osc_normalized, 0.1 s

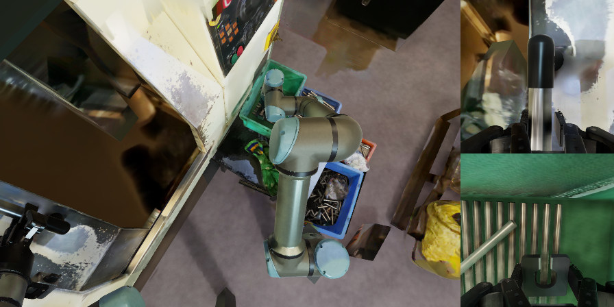R 559 -623 43, 0 1 -100, -29 96 1, 58. L 633 193 663, 76 -25 -60, 14 96 -22, 32. Camera 290 -93 1236, 20 -20 -96, -72 -69 0

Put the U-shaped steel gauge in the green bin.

[0.000, 0.000, 0.000, 0.000, 0.000, 0.000, 0.46, 0.000, 0.000, 0.000, 0.000, 0.000, 0.000, 0.27]
